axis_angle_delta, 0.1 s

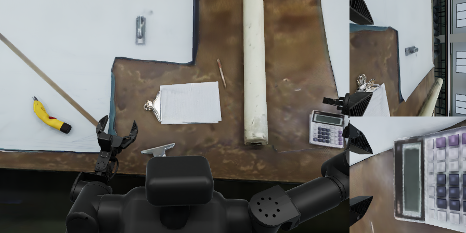R 499 -665 62, 44 -5 -90, 12 99 1, 75. L 367 229 139, 95 -14 -29, -15 -99 -1, 108. Camera 16 -5 1255, 30 2 -95, 5 -100 -1

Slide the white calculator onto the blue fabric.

right position: 0.0 0.0 -0.8; gripper: 7.6
